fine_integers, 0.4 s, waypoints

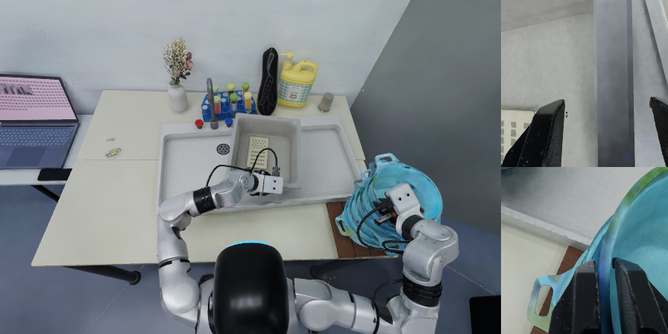R 211 -347 290, 75 15 -64, 37 -90 22, 7. L 341 -86 150, 32 -58 -75, -88 12 -47, 44. Camera -21 27 868, 51 -7 -86, -4 -100 5
21108,-34740,29002,27271,6800,13043,690,34064,-8618,15048,17190,-22718,10731,4423

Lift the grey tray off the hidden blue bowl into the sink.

21033,-34680,28408,27314,6780,13105,0,34332,-8792,14346,17222,-22764,10705,4506
